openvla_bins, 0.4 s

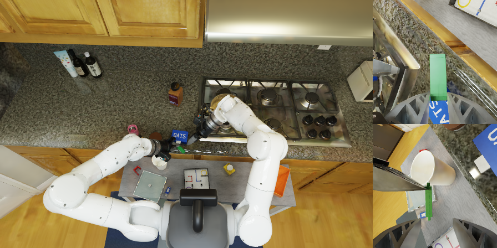R 20 100 1156, -65 62 44, 42 -19 89, 30. L -47 126 1167, 59 10 80, -63 67 39, 17. Camera 1172, -1 -51 -86

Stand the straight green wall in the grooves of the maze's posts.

128 128 128 128 128 128 90 136 125 132 135 132 134 0
